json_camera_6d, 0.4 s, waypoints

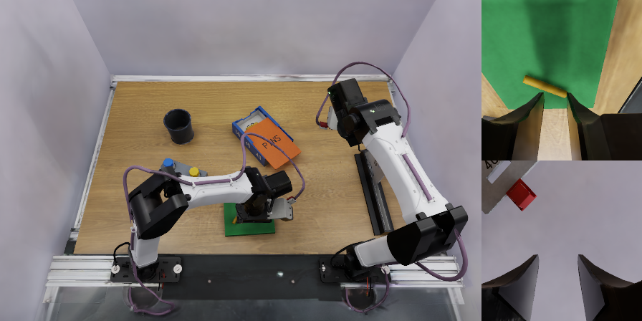R 387 -88 812, 64 -12 76, 9 -97 -22, 45. L 7 174 980, 5 46 89, 1 89 -46, 25. Camera 979, -1 -49 -87
{"right": {"position": [0.387, -0.088, 0.812], "rotation": [-0.762, -0.214, 0.611, 0.092, -0.970, -0.225], "gripper": 0.045}, "left": {"position": [0.007, 0.174, 0.980], "rotation": [0.999, -0.028, -0.037, 0.008, 0.886, -0.463], "gripper": 0.025}}

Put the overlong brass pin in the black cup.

{"right": {"position": [0.387, -0.088, 0.812], "rotation": [-0.762, -0.214, 0.611, 0.092, -0.970, -0.225], "gripper": 0.045}, "left": {"position": [0.003, 0.175, 0.985], "rotation": [1.000, -0.023, -0.022, 0.010, 0.880, -0.476], "gripper": 0.025}}
